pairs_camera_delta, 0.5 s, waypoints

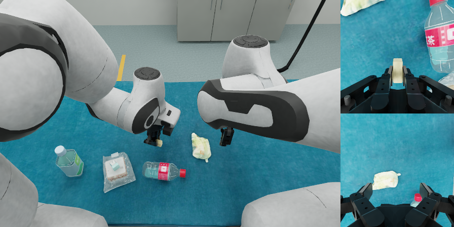R 170 59 697, 2 63 77, -14 77 -63, 85. L -55 101 822, 2 63 77, -36 73 -59, 16. Camera 772, -1 -63 -77

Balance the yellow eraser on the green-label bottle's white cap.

R: rotation rx=+0.0 ry=+0.0 rz=+0.1 | L: position x=-152 y=-45 z=-105 rotation rx=+0.2 ry=+14.0 rz=+17.1 grip=-16
